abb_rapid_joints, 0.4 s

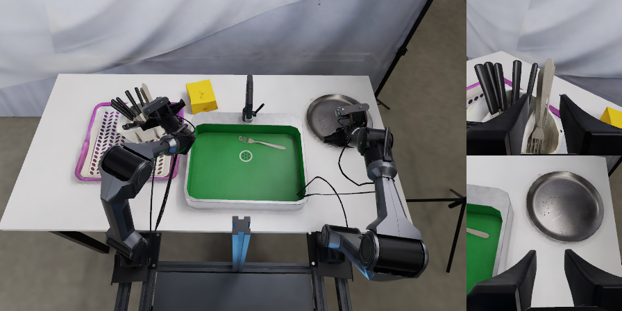R joints -2 66 -50 -1 44 -12, 295 -350 224, 58 -9 -81, 3 -99 14, 30. L joints -32 110 -57 -80 -61 40, 456 263 184, 81 54 -23, 57 -82 7, 34. Camera -170 3 974, 47 -1 -88, -2 -100 0
T_ROB_R: MoveAbsJ [-1.8,65.5,-49.9,-0.9,43.7,-11.6], vmax, fine, tool0;
T_ROB_R: g_MoveTo 29.9;
T_ROB_L: MoveAbsJ [-31.6,109.7,-57.2,-79.7,-61.2,39.9], vmax, fine, tool0;
T_ROB_L: g_MoveTo 34.0;

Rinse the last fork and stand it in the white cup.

T_ROB_R: MoveAbsJ [7.3,78.6,-57.9,0.6,50.9,-21.5], vmax, fine, tool0;
T_ROB_R: g_MoveTo 29.6;
T_ROB_L: MoveAbsJ [-22.5,92.3,-45.2,-68.2,-37.4,37.9], vmax, fine, tool0;
T_ROB_L: g_MoveTo 34.3;
